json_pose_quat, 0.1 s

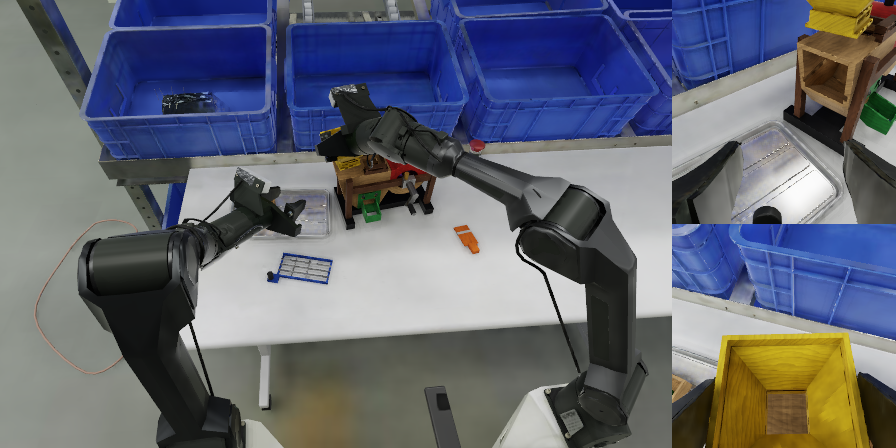R 488 37 213, 74 20 -64, 27 -96 0, 82. L 419 163 132, 71 -62 -34, -66 -75 0, 59. Camera -137 126 733, 62 -7 -78, -11 -99 0
{"right": {"position": [0.488, 0.037, 0.213], "rotation": [0.056, -0.897, -0.124, -0.420], "gripper": 0.082}, "left": {"position": [0.419, 0.163, 0.132], "rotation": [0.203, 0.766, -0.288, 0.538], "gripper": 0.059}}

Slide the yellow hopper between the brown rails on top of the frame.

{"right": {"position": [0.488, 0.037, 0.211], "rotation": [0.058, -0.897, -0.123, -0.420], "gripper": 0.071}, "left": {"rotation": [0.203, 0.766, -0.288, 0.539]}}
